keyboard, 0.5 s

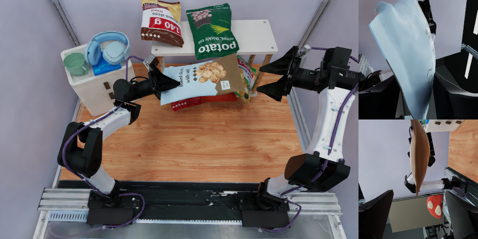R 247 521 452, -86 18 47, 17 98 -6, 83. L -11 581 474, 95 -28 16, -25 -95 -19, 48. Camera 953, -2 86 51, 100 2 0

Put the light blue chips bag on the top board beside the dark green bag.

R> a52 f11 w20 k1 q8 L> x6
